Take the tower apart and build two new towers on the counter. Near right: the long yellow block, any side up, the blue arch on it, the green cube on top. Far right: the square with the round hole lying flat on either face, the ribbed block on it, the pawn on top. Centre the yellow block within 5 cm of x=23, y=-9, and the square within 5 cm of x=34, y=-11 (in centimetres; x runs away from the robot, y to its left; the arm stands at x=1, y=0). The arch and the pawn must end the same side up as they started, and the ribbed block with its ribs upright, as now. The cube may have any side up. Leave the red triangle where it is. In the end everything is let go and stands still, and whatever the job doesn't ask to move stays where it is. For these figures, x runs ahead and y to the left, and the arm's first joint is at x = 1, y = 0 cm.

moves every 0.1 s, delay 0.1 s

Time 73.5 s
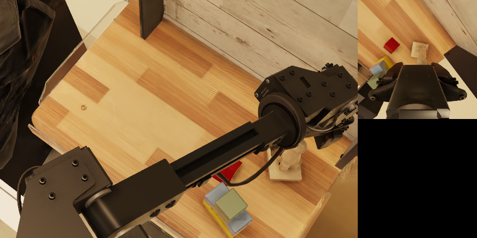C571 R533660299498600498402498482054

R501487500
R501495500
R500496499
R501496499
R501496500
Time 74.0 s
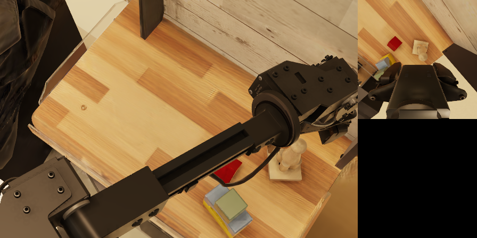C571 R533657299500600499402499482055

R501497500
R501497499
hold
hold
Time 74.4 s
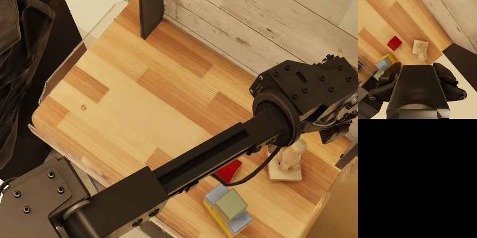C571 R533656299500600499402500482055

hold
hold
hold
hold
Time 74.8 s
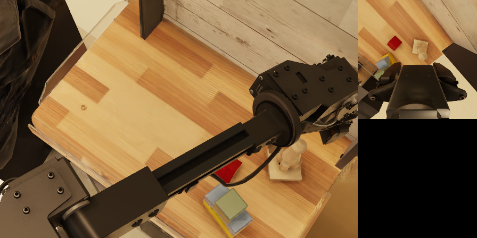C571 R533656299500600499402500482055

hold
hold
hold
hold
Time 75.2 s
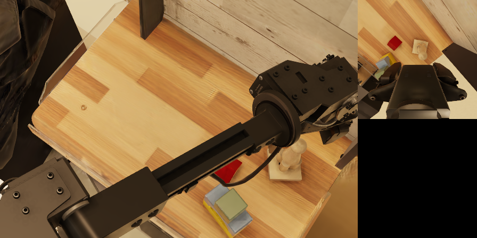C571 R533656299500600499402500482055

hold
hold
hold
hold
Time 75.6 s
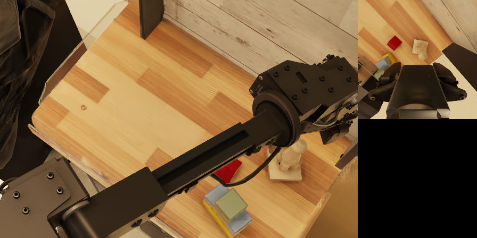C571 R533656299500600499402500482055

done
